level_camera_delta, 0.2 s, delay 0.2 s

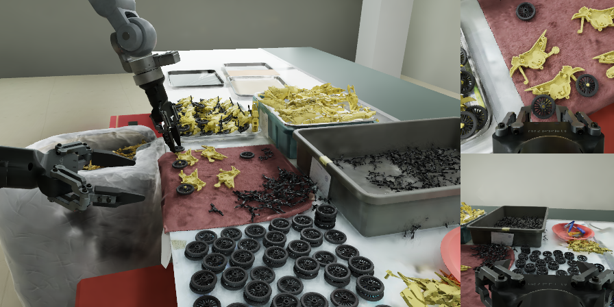R -121 235 463, 91 26 32, 32 1 -95, 102. L -145 393 964, 30 95 -7, -23 0 -97, 39. Camera 421, 0 39 92, 100 0 0

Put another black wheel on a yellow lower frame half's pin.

L500506499500500500493
